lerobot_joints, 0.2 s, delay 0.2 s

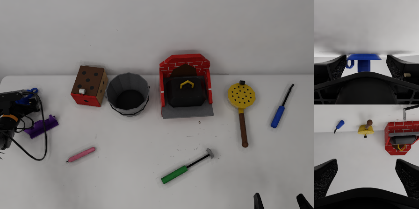R joints -2 1 4 7 17 -5, 181 -297 166, 95 -1 -32, 2 100 3, 100. L joints 28 140 -76 31 -32 -20, 541 496 15, 86 14 -49, -16 99 0, 88. Camera 143 -3 776, 44 0 -90, 0 -100 0
{"right_j1.pos": -2.1, "right_j2.pos": 1.1, "right_j3.pos": 3.8, "right_j4.pos": 6.6, "right_j5.pos": 16.8, "right_j6.pos": -4.7, "right_grip.pos": 100, "left_j1.pos": 27.7, "left_j2.pos": 139.5, "left_j3.pos": -76.0, "left_j4.pos": 31.0, "left_j5.pos": -31.6, "left_j6.pos": -20.3, "left_grip.pos": 89}

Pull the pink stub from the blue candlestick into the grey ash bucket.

{"right_j1.pos": -2.1, "right_j2.pos": 1.1, "right_j3.pos": 3.8, "right_j4.pos": 6.6, "right_j5.pos": 16.8, "right_j6.pos": -4.7, "right_grip.pos": 100, "left_j1.pos": 27.4, "left_j2.pos": 139.6, "left_j3.pos": -76.1, "left_j4.pos": 31.1, "left_j5.pos": -30.5, "left_j6.pos": -20.4, "left_grip.pos": 47}
